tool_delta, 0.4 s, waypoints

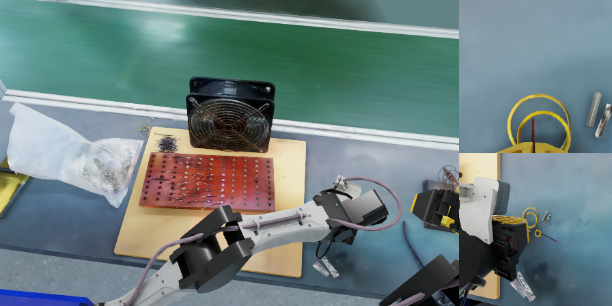R 391 742 346, -39 76 52, 85 52 -11, 94. L 245 942 426, 18 86 47, 92 3 -40, 0. Camera 968, 0 84 55, 100 0 0

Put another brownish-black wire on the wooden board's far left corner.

R500500500500500499500 L507498458501501500500
